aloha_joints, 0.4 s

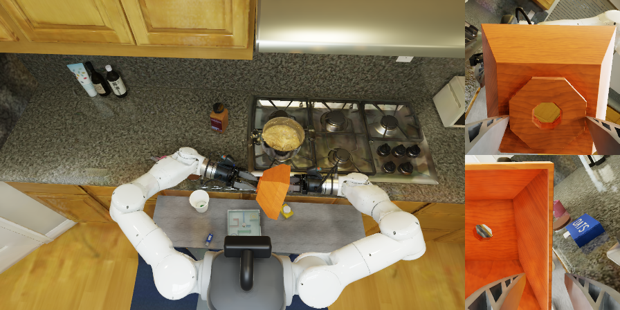R joints 36 -26 -77 -88 112 -4 74, 395 -165 127, 13 98 -15, 79 -20 -58, 30. L joints -9 -45 33 -84 -107 9 -72, 362 -49 175, -29 -95 -6, -79 21 57, 64. Camera -99 27 1172, 51 2 -86, 2 -100 -1
[-0.159, -0.783, 0.577, -1.470, -1.859, 0.155, -1.261, 0.76, 0.631, -0.456, -1.342, -1.538, 1.963, -0.072, 1.293, 0.36]

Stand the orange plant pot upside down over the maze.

[-0.161, -0.771, 0.581, -1.452, -1.849, 0.160, -1.294, 0.27, 0.661, -0.419, -1.373, -1.477, 1.934, -0.047, 1.370, 0.36]
